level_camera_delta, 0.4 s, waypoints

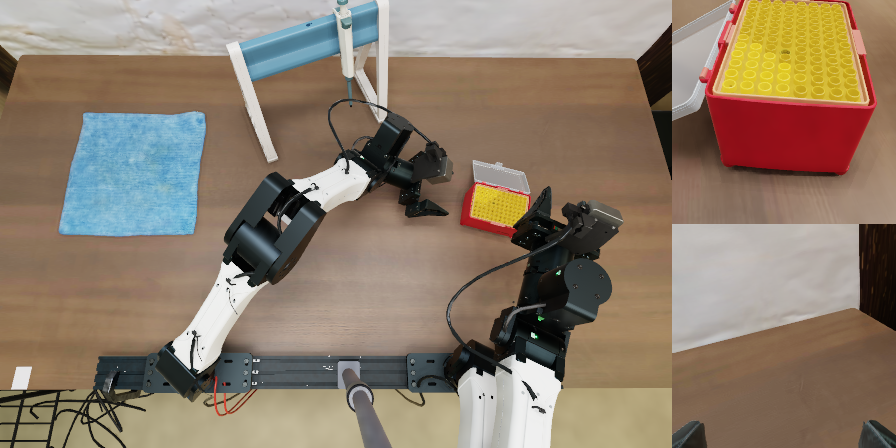R 368 549 208, 41 10 91, 91 6 -42, 57. L 239 726 297, 91 34 -23, -22 -6 -97, 95. Camera 788, 1 95 30, 100 -1 0

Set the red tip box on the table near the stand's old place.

R501517498491500497501 L493505509505494503501
